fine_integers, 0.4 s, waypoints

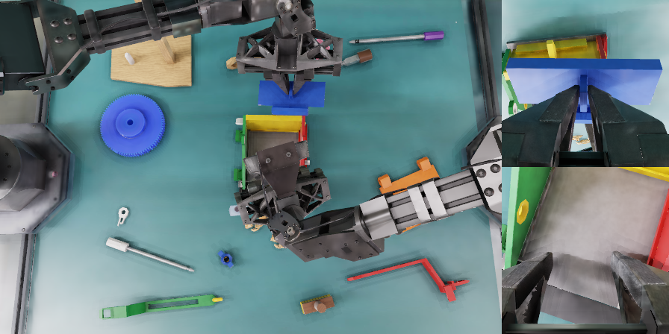R 4 -11 21, 62 20 -76, 29 -96 -3, 43. L 129 -42 128, -18 -8 -98, -10 -99 10, 4. Camera -156 -7 792, 22 4 -97, 0 -100 -5
416,-1077,2083,-28093,-3954,-10296,4342,12900,-4204,12778,30326,-1599,-2730,440

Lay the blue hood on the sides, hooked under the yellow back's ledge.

622,-1365,1111,-28231,-4375,-10296,4380,12123,-3684,12225,30425,-1257,-3576,0
